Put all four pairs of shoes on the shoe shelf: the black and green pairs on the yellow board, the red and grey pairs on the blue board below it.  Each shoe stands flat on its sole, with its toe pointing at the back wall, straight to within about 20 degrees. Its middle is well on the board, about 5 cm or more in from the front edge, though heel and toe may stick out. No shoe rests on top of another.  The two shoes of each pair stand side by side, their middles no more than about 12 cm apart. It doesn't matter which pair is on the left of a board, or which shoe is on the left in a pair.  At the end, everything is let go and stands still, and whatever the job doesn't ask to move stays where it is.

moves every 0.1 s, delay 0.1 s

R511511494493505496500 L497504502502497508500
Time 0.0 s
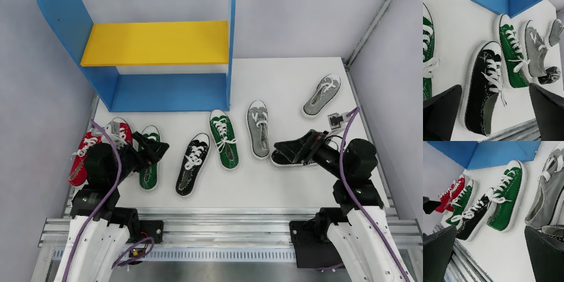C562 R548668335434517573561570538087 L452673332535539585573432502086

R522522488486511491500 L494507503504494516500
R537521484484518486500 L501509501508496526500
R548512482485522482500 L504510500511497532500
R554498484490524480500 L509510498513499535500
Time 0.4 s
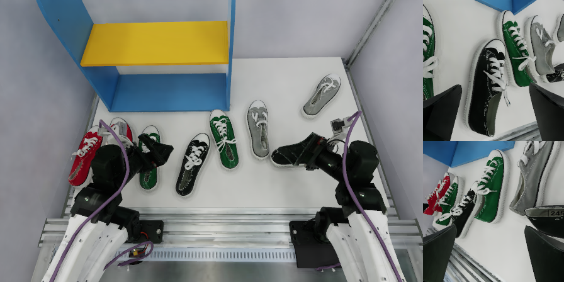C562 R557674333448532579571568519087 L457676330533541585582444495086

R556495485491525479500 L509509500514499534500
R555496485491525479500 L512509501514500534500
R555494485492525478500 L515508501514502532500
R557491486492525477500 L515507501513503528500
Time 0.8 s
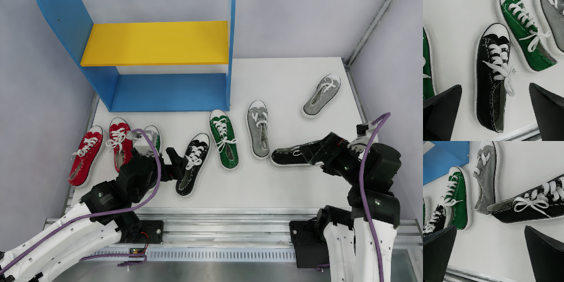C562 R574672330479546586584554491087 L466681326530545584594474480086

R560489487493526477500 L516504500512503524500
R562488487493528477500 L512500501510502517500
R563488487492529477500 L510497501508502512500
R562487487492529478500 L505491503507500505500
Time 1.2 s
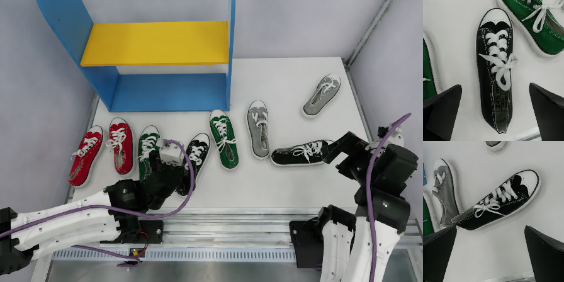C562 R591671327513553584586536464087 L471688323526549583596499471086

R563484487492529477500 L503486505506499501500
R564482487493530478500 L502485506505498499500
R564480487494530477500 L501486506505498499500
R558478490496526479500 L501486506505498498500
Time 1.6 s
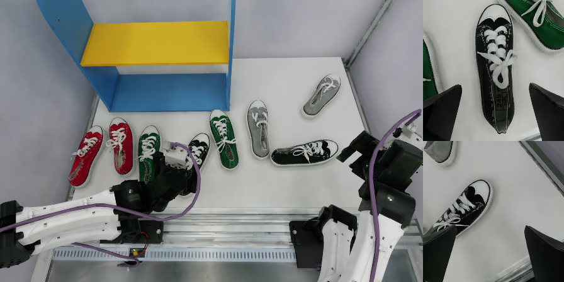C562 R607671323543558570578516439087 L472688323526548584595501470086

R552477493498523480500 L501485506505498498500
R538479497499516485500 L502486506505498498500
R526482500500510489500 L502487505504499498500
R516483502502505492500 L502489504503499498500
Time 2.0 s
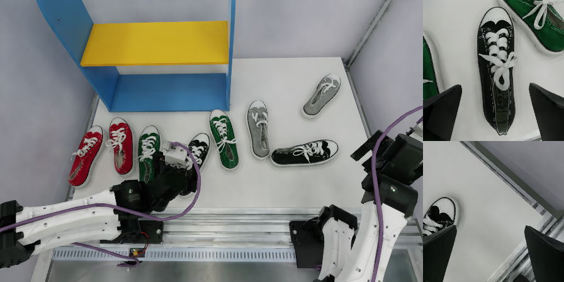C562 R618671320560556556567502426087 L472686324525546585596501471086

R511483503503503494500 L501492502
R508482504504502494500 L500496501
R507483504504502495500
R507483504504501495500
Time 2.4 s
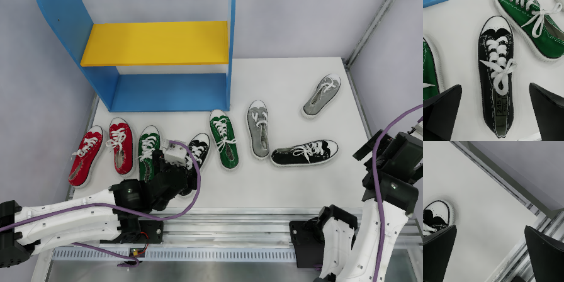C562 R619671320562556555566500425087 L472684325525544586596501472086

R506483505504501495500
R505484505504501496500
R504487504504500497500
R502493502
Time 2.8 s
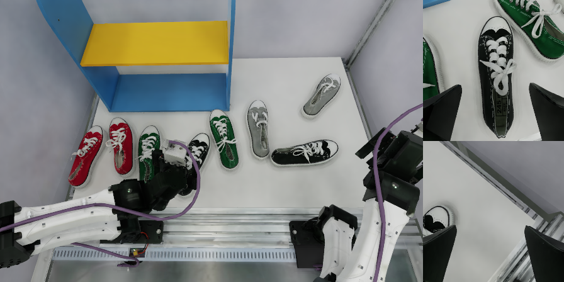C562 R620667321565552556565500424087 L472684325525544586596501472086

L500502499
hold
R498501500
R498501500
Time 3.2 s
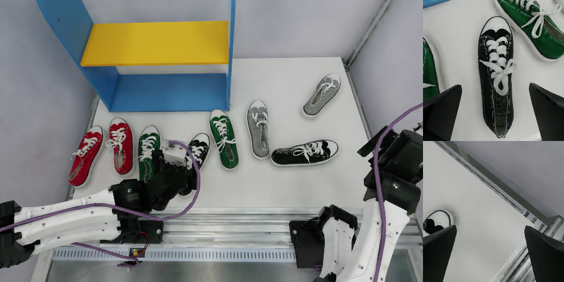C562 R621666321565551556565500424087 L472684325525544586596501472086

R498501500
R498501500
R498501500
hold
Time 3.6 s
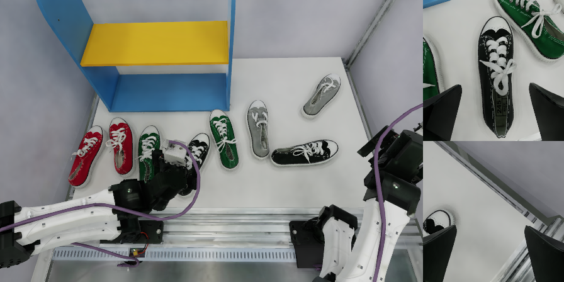C562 R621666321565551556565501424087 L472684325525544586596501472086

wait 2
R500502499
R500502499 L507511503492503501500
L515521507485505501500
L519530515482503501500
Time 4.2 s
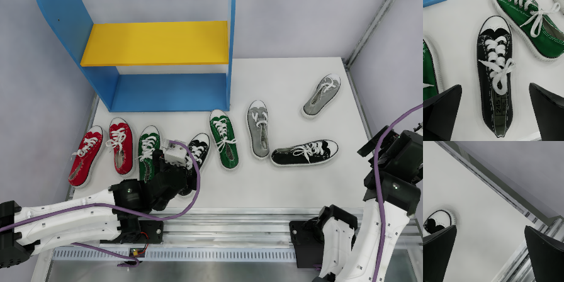C562 R621666321565551557565501424087 L473686325526548584596500471086

L521534522481501501500
L520534520490501497500
L518530520499500492500
L509530510502501494500
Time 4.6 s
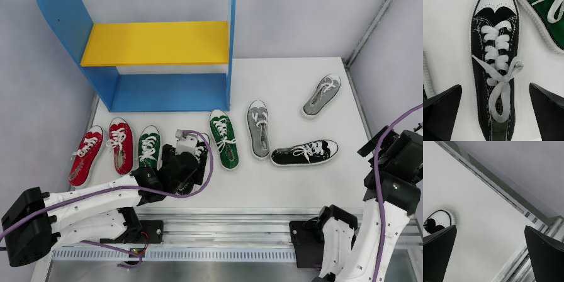C562 R621666321565551557565501424087 L476698330521562575596500473086

L496538501499501501500
L494527499498501503500
L497514501
L499505503
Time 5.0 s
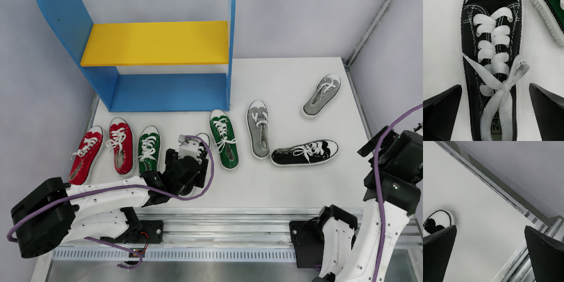C562 R621666321565551557565501424087 L475707330520564574596501473086

L498503502
L497505501
L496505501
L496505501
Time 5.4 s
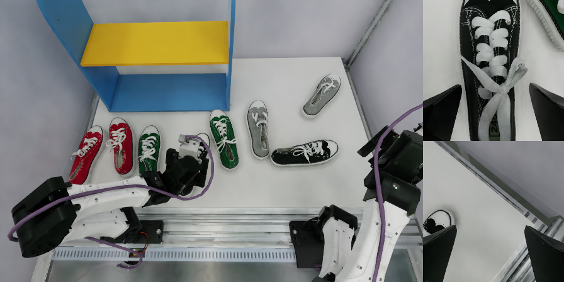C562 R621666321565551557565501424087 L475707330521563574596500473086

L498503501
hold
hold
hold
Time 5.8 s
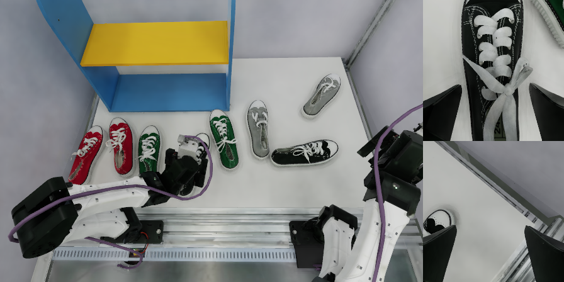C562 R621666321565551556565501424087 L475708331521563574596500472086

hold
hold
L499501499500499500460
L499501499500499500460
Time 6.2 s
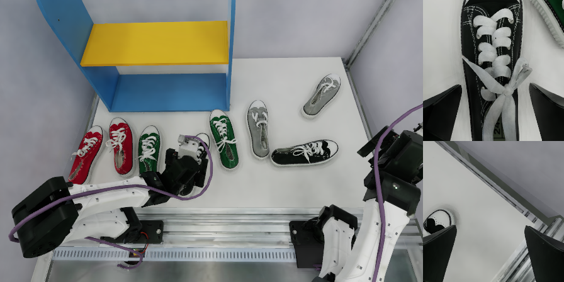C562 R621666321565551556565501424087 L475708331521563574596501472082

L499500499500499500460
L501500499500500500460
L501500499500500499460
L501500499500500500460
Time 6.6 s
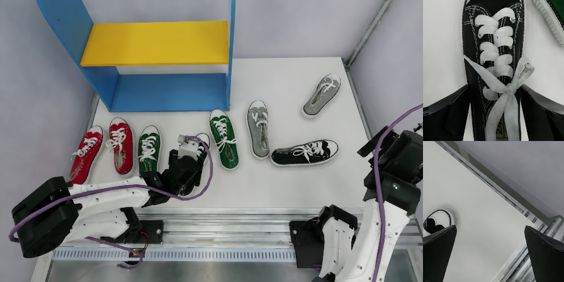C562 R621666321565551556565501424087 L474708331521563575596501472061

L496488496498500503490
L491475492496501506490
L476453497496500505490
L467431505499499502490
L458420513501500499490
